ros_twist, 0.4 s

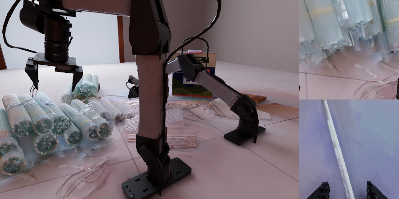R 667 -46 13, 69 33 -64, 43 -90 0, 37. L 273 410 239, 26 15 -95, -17 -97 -20, 93. Camera -311 456 383, 78 -52 -34, -55 -83 0

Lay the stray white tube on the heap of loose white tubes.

right_twist: {linear: {x: -0.006, y: -0.003, z: -0.022}, angular: {x: -0.01, y: 0.03, z: 0.01}}
right_gripper: {position: 0.037}
left_twist: {linear: {x: 0.002, y: 0.001, z: -0.001}, angular: {x: 0.00, y: 0.00, z: 0.00}}
left_gripper: {position: 0.094}
